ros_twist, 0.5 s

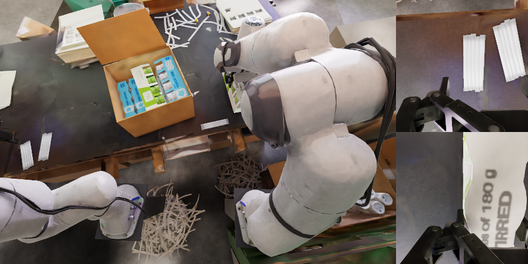R 591 -219 84, -1 0 -100, -22 97 0, 60. L 207 770 181, 0 0 -100, -21 98 0, 88. Camera 43 -70 825, 35 5 -94, 4 -100 -4

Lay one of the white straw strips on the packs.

right_twist: {linear: {x: 0.003, y: 0.014, z: 0.126}, angular: {x: 0.00, y: 0.00, z: 0.00}}
right_gripper: {position: 0.020}
left_twist: {linear: {x: 0.000, y: 0.000, z: 0.000}, angular: {x: 0.00, y: 0.00, z: 0.00}}
left_gripper: {position: 0.088}
